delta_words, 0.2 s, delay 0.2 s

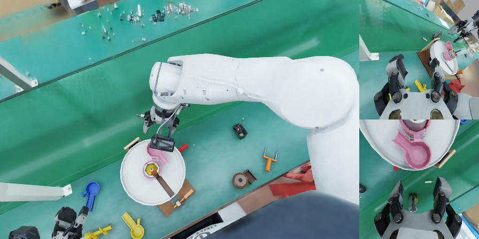R -71 710 205, -21 93 -29, -97 -17 15, 80. L -314 710 -48, 12 33 93, 85 -53 8, 64. Camera 910, 0 95 33, 100 0 0

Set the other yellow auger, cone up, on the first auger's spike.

R right 12 down 10 away 25 tipnear 2 cw 17 tipleft 4 open 1 L right 1 down 29 near 19 tipnear 10 ccw 12 tipright 9 close 1
